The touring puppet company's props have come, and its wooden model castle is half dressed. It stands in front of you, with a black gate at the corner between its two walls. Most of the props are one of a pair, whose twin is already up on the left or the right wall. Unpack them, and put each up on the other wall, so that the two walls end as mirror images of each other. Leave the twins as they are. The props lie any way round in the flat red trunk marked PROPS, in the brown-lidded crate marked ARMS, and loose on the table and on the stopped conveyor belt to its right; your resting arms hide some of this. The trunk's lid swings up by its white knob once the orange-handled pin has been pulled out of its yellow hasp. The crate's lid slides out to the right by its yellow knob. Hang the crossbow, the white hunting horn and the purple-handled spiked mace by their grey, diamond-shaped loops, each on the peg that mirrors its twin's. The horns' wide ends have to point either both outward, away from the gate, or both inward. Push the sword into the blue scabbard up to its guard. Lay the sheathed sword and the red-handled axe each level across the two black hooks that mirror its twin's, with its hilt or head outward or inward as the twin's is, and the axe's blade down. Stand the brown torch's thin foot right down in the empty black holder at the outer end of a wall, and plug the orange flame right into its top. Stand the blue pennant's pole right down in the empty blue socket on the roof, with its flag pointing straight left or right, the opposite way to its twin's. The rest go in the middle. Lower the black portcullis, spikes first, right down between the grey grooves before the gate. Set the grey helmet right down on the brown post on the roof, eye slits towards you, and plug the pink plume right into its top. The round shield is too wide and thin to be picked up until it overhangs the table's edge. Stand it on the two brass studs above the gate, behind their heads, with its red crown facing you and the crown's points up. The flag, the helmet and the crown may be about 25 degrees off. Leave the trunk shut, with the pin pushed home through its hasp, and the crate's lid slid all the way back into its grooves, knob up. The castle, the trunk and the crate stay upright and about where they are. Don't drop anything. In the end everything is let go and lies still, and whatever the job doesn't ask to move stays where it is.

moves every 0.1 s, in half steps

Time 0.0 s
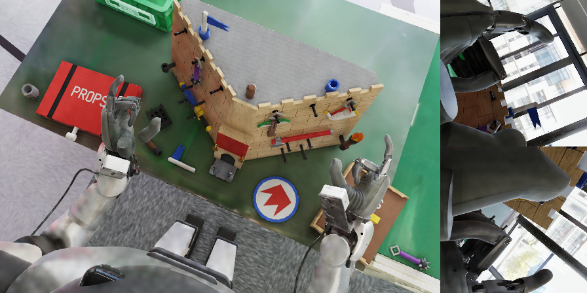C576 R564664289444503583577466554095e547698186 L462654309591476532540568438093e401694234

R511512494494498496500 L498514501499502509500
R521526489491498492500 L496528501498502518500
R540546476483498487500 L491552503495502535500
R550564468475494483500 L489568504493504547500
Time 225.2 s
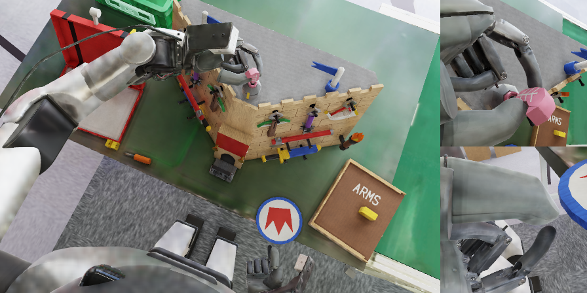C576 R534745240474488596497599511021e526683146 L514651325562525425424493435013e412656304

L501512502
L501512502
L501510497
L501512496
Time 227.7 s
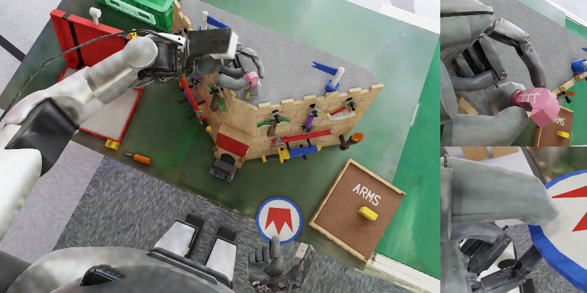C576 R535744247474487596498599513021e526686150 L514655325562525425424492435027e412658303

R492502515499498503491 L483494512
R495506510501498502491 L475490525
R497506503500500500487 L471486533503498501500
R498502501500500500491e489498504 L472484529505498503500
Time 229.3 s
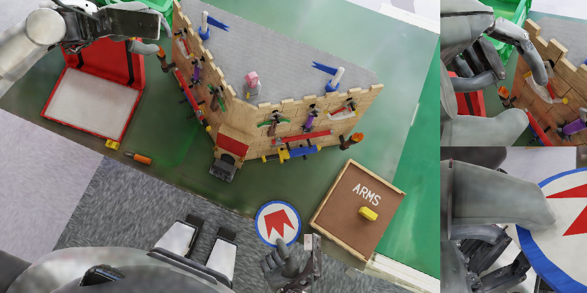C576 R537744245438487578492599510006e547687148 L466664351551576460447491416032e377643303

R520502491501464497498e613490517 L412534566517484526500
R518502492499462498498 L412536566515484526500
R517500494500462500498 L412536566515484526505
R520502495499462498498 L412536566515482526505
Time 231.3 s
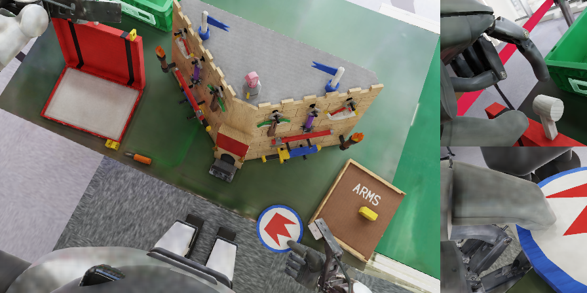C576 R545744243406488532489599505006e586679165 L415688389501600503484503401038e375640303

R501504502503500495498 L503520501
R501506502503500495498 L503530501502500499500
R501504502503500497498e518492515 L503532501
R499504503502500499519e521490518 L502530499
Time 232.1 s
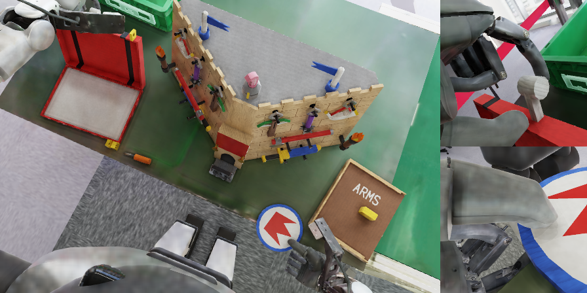C576 R546744244406490532492599507016e589678166 L416694388502600507481507402038e374643302

R503502497e515490512 L477484457517512494500e433508457
R499502496498508501500e512490504 L472488442521512495500
R499500498499516498500 L467488429526512495500
R494500496497532499500 L465492423529510492500
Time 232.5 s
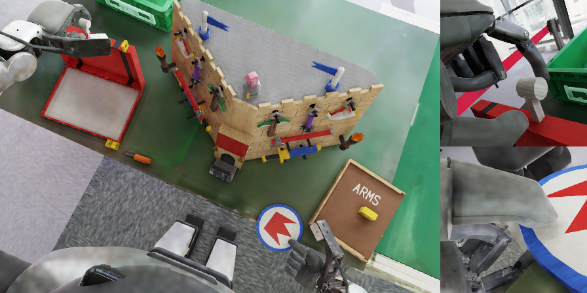C576 R546744244409491541494600507016e590677166 L411689375509596526472528408037e357643290

R492502494494544500500 L463498422531508492500
R486500490494548500500 L466508419530506494500
R487500492494550500500 L466518419528504495500
R487500492494552502500 L469526420527502491500
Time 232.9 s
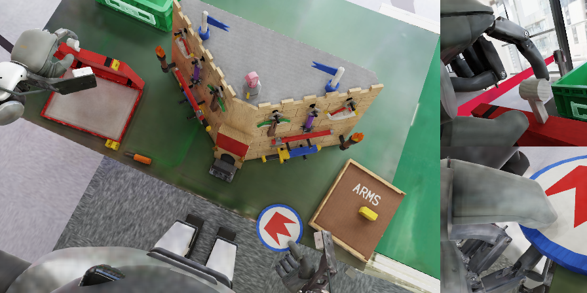C576 R545744243430494571497600505016e581680158 L405689359517586548472551419037e347640279

R485500492496552501500 L467532422524498490500
R487500492494552500500e396530455 L469538422522496490500
R487500494494552500500e380530458 L472542423521494489500e484574415
R489502491494548502500 L473550427516492486500
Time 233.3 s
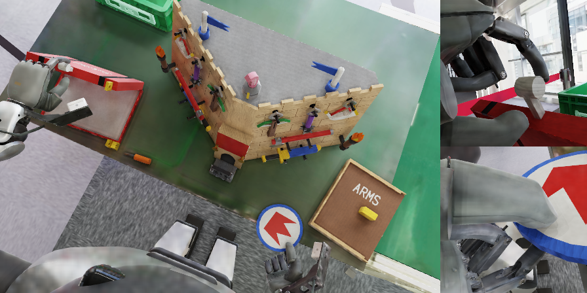C576 R544744243460498592500600503016e560685151 L402694346523574563477567429037e345648268

R489502493496544501500 L461558422516488486500e513636339
R492506490494534502500e358500485 L449570418512484485500e536636325
R494506489494522502500e406496498 L446574421508482487500e565622330
R499508496496512501491 L459572436501484489500
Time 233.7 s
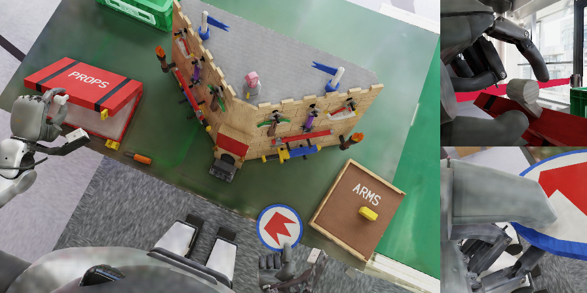C576 R543744242480499598501600501016e536686148 L396706332526566570488574434037e353671240

R496512501498504501491 L473562450501488489500
R500508500498500501487 L479564456497490491500e582558430
R500502500500500500491e461494503 L480568460493488492500
Re450492502 L483570468489488493500
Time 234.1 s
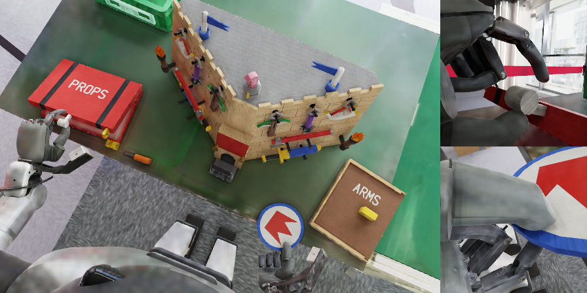C576 R543744243480499598501600501006e532686149 L393720323525568569497572431037e368682227

R497506492 L487570473489488493500
R500506494 L489558480490490495500e559528488
R499504496 L492548488492490494500
R499496496e465492501 L494536494494490496500
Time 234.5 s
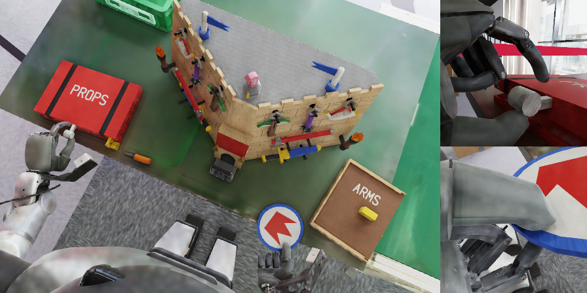C576 R543744243481499598501600501005e528685149 L391732319523571566505567426037e378687224

R499488498e460490501 L494532496493494498500
R499478496 L497528497493494498500e540516499
R501470496 L499526498495494497500e546516499
R497474497 L497514499497494497500
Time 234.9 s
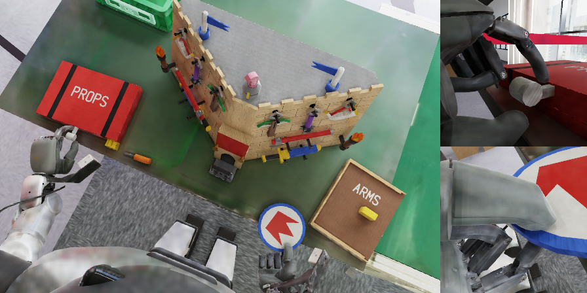C576 R543740243481499598501600501005e524684148 L391738318522574564509564423037e384690225

R497480497e480490496 L494502502
R497490497e480492498 L496498501
R499498496 L496498499e512504498
R501502496 L496498499e512504498
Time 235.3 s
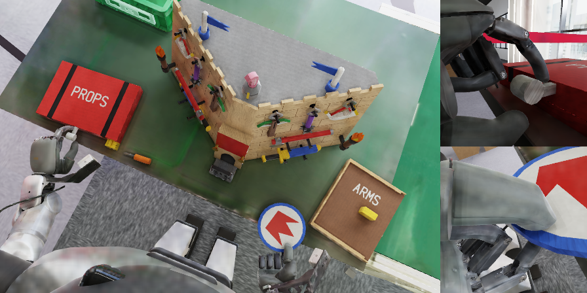C576 R542737243481499598501600501005e522683147 L391738318522575563509563423037e385690224

R501502496
R499502498
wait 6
R496492501501494496498 L496486489500500500506
R492482507505486490498 L492472477500500500506
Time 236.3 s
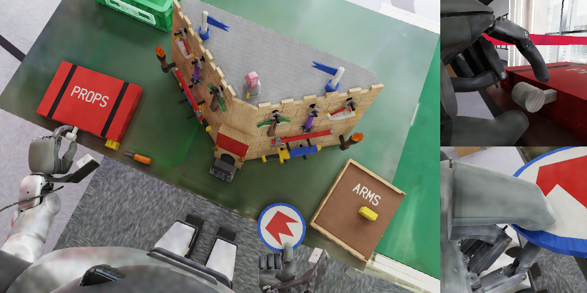C576 R542736243478499598503600501005e523683147 L390736317522574563509563423037e385689222

R486466520511474482498 L490472470
R484456529513468475499 L492474471
R479448545516462467499e525512506 L515478476493506504500e512490460
R477446556519456462499e527518516 L538482483485512507500e515492463
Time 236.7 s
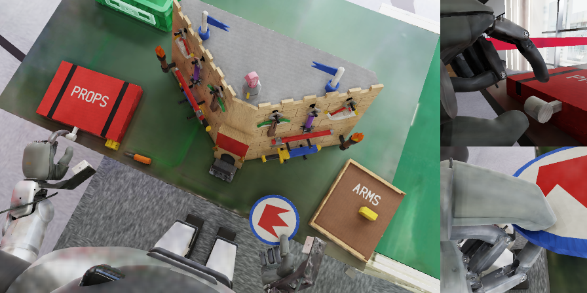C576 R539729249458498591519597511005e528684146 L391731312522576561506561421037e385687215

R472448562521458461499 L570482483480516509500
R471450565522458459499 L594486479477520512500
R467450566522460459499 L616490475473522513494
R467452564519462458499 L623492475469522515494
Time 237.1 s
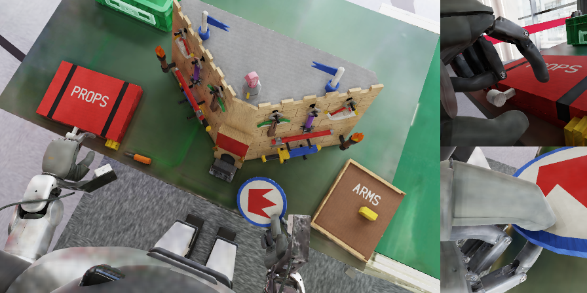C576 R532717263430504571542583537005e538690154 L412729308521589540487543411036e387685210

R463452565519462458499 L623498475466520518494
R463452565521462455499 L621504476463518521495e494512532
R463452565521462455499 L608510482463516521500e491520554
R463452565521464455499e524520570 L594516485465516522500
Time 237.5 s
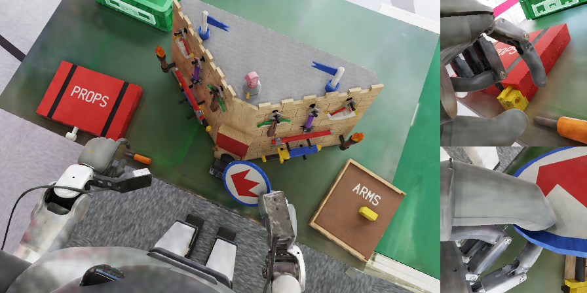C576 R524707276417521551553559561005e547695167 L434732303508599510472512405030e388688215

R463452565520466453499e517518575 L563512493476510517500
R463452565518466454499 L542504499486506509500e498514545
R464456563520466453499 L515504499493502504500e476504536
R467458560519468451499e520502584
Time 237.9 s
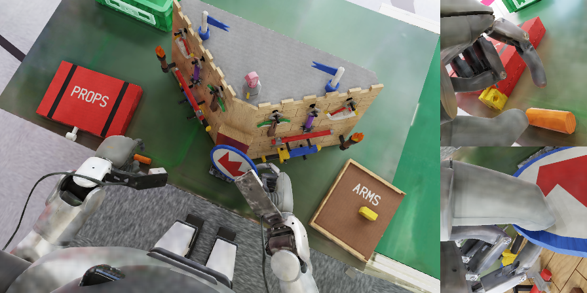C576 R516699289418545535551531580005e552697183 L441733302502600500468501405030e389691223

R472468549515472457499e507500570
R481472542512476466499
R491486529509484476499 Le477498518
R494490519508488485499e491498524 Le473498520
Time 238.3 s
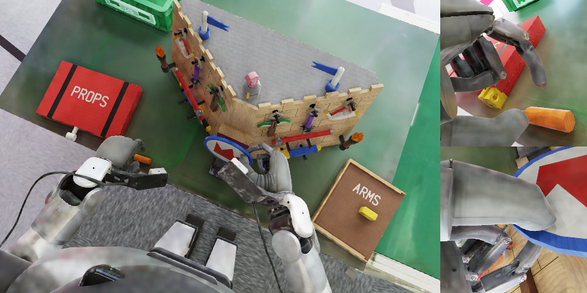C576 R513694296425561527543514589005e554697194 L441733302502600500469501405030e386690224

R496500508502494493499e484502508
hold
hold
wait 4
R503498508497498492499 L501512497499502503500
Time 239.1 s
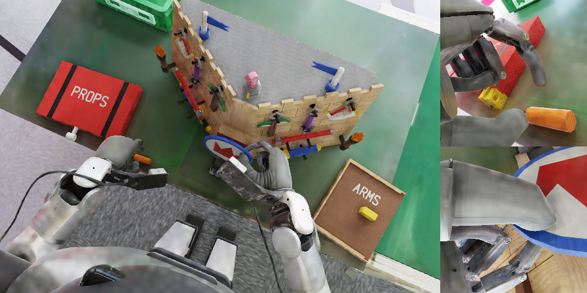C576 R512694297426563525542513590005e552697196 L441733302502600500468500405030e385690226

R504494518494498487499 L503524497499504503500
R506490525496498487499e479498530 L503530497
R507490527496498489499e467498528 L503532495500504500500
R509494527 L503528495e489498512
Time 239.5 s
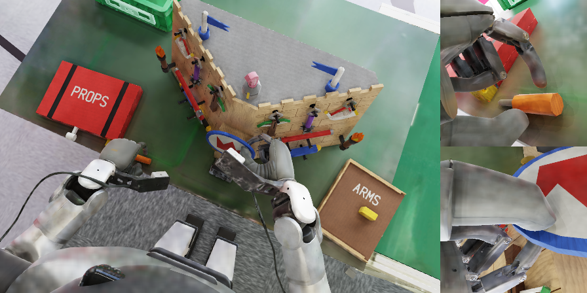C576 R514694302432570522542513590005e549696201 L442739301501600500466500406030e385690227

R510498524 L499522498e489500512
R507506515 L499512504500500500492
R504508507e472502497 L502506506498500501492
R501512502e465504491 L504502505500500500478
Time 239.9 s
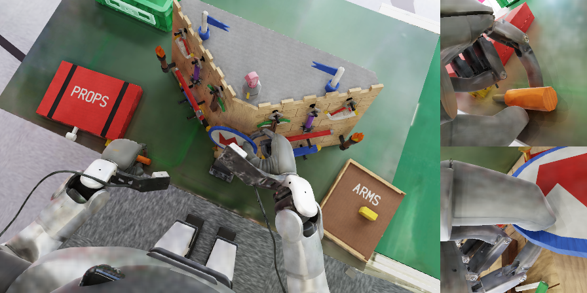C576 R515695304432570522542513590005e547696202 L442742302501600499466500406019e384690229

R499516498 L503500501500500500481
R499514496 L501500497500500500489
R499512498 L503500497500500500489
R499508498 L503500497500500500489
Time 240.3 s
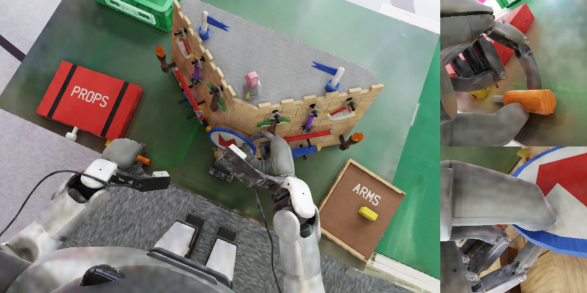C576 R515698304432570522542513590005e545697201 L442742302500600500466500406016e384690229

R499504498e490500497 L501500497
Re489500498 L501484497
L502466499
L501462502
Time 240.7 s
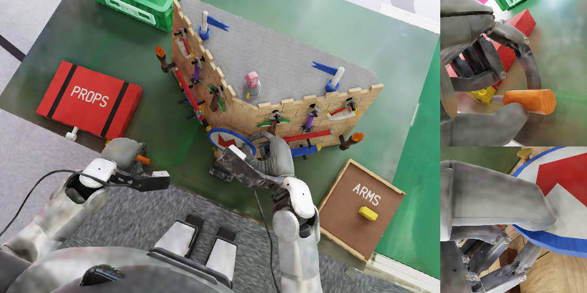C576 R514698304432570522542513590005e544697201 L442738302501600499465500406016e384690228

L498466501
L497482499
L496494501
L496500501
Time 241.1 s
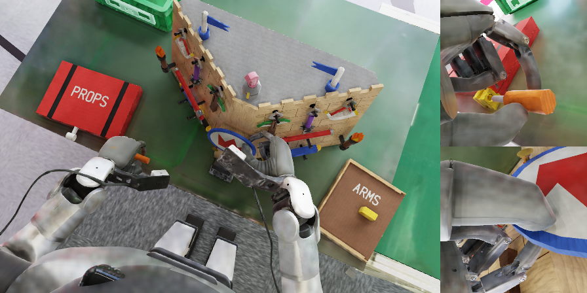C576 R514698304432570522542513590005e544697201 L442734302501600500465500406016e383690228

hold
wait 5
R502502499500500500520 L499506503506500500490
R502502499500500500520 L496512508515498501490
R501498497500500500511 L496522506523496505490
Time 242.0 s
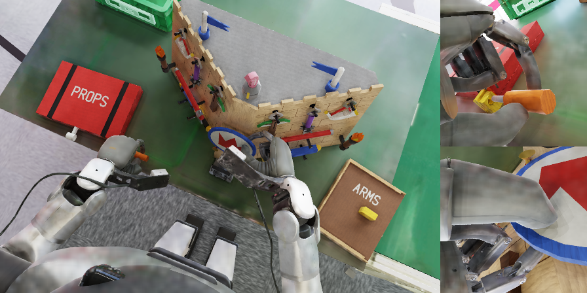C576 R514698303432570522542513590016e544697200 L441735304500600509467508406016e383690227

R501492496 L496526508527496506490
R501492496 L499524503524498502490
R502494499e489500498 L498518501520498502490
R510486499e489500499 L499514498516498503490e493498504
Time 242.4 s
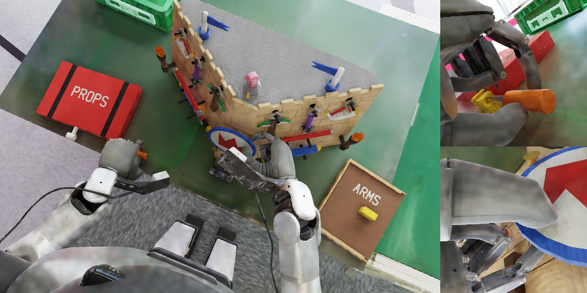C576 R515698302432571521542513590017e543697200 L440739306497597526469524408016e383689225

R514474497 L501510497511498502490e492500509
R521466495 L502506499507500502490
R529464492
R533468491506500498500
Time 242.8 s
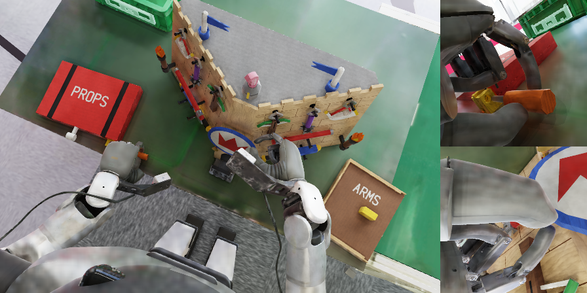C576 R520693300432570521542514590017e544697199 L440740306496595530470527409016e382689226

R530474490507500496500
R540486476509500490500e517502475
R553494463511498488500e526504459
R569504447512498485500
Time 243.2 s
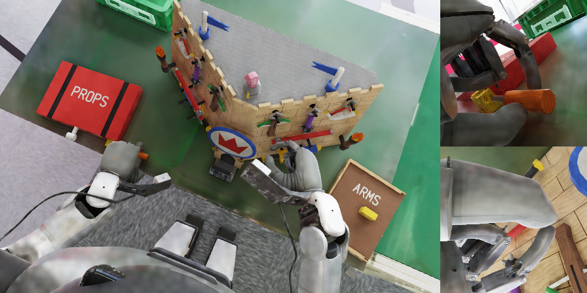C576 R530692294437574525542505591017e550697192 L440740306496595530470527409016e382689226

R581506439513498481500
R587510433512498479500
R588510430512498479500
R588510428509498478500
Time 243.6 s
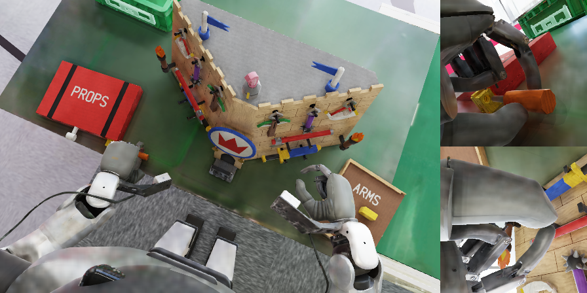C576 R548694280448580531540491591017e563694175 L440740306496595530469528409016e382689226

R586510429509496478500
R584508429507496478500
R586510429507498477500
R586508429507498477500
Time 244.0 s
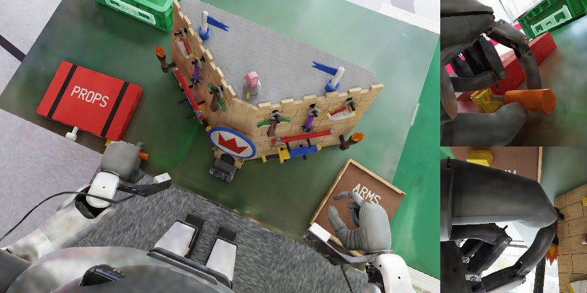C576 R566696265462586535536479591017e573685159 L440740306496595530469528409016e382689226

R583510427505498477500
R572508438504498480500
R560508448502498482500
R541504465502498489500
